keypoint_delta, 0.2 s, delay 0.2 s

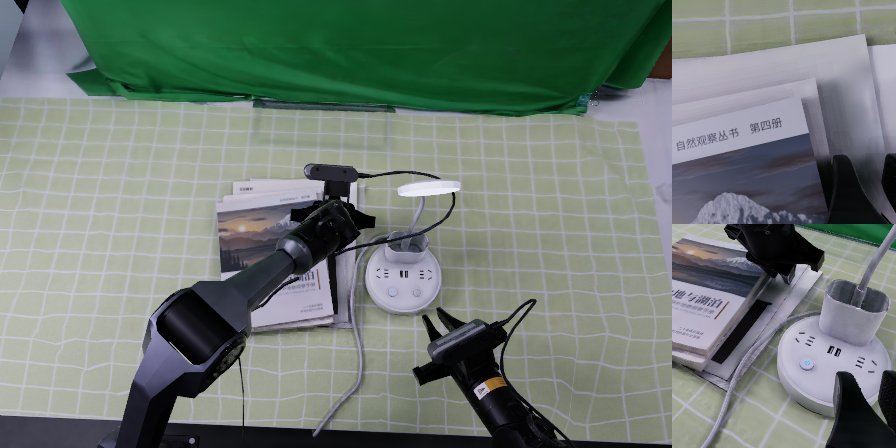R 158 819 177, -37 46 81, 90 -5 44, 18. L 0 916 395, 0 88 47, 100 4 -8, 22. Camera 949, 1 93 38, 100 -1 0

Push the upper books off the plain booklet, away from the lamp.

R406550497518512500484513485 L503494424507511506413460529
